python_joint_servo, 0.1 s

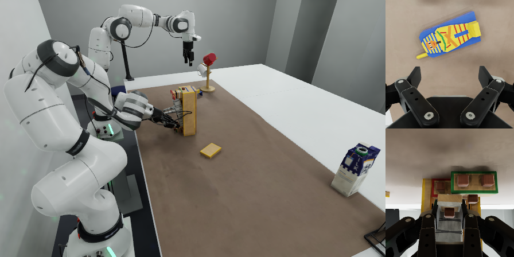R joints -53 -36 113 -130 -55 154 -57, 385 65 53, 83 -6 -56, 7 100 0, 31. L joints 7 15 5 -87 -1 102 11, 619 572 239, -1 0 -100, 7 -100 0, 87. Camera 146 -903 647, 28 80 -53, 95 -33 0
right.servo_j([-0.926, -0.624, 1.966, -2.263, -0.955, 2.692, -0.998])
right.gripper.move(0.031)
left.servo_j([0.124, 0.259, 0.080, -1.522, -0.023, 1.781, 0.196])
left.gripper.move(0.087)

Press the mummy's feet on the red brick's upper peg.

right.servo_j([-0.923, -0.626, 1.963, -2.265, -0.961, 2.700, -0.997])
right.gripper.move(0.045)
